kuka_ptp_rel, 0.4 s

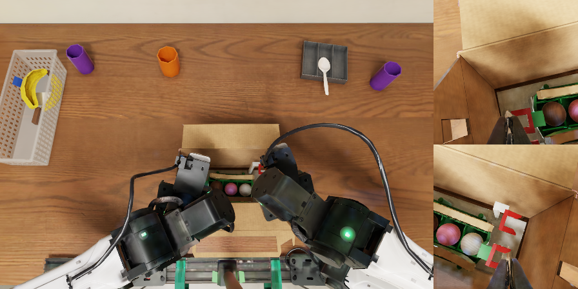R joints 56 58 50 -55 21 30, 188 -91 182, 53 13 -84, 33 -94 6, 3. L joints -65 59 47 -50 -35 -40, 191 84 179, 68 -8 -72, -21 -97 -10, 3. Camera 61 33 788, 33 -1 -94, 0 -100 1

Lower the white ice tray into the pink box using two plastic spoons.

R: PTP_REL {A1 0.27, A2 0.28, A3 0.26, A4 -0.66, A5 0.53, A6 0.34}
R: GRIP(0.0)
L: PTP_REL {A1 -0.43, A2 0.51, A3 -0.01, A4 -0.31, A5 -0.31, A6 0.05}
L: GRIP(0.0)
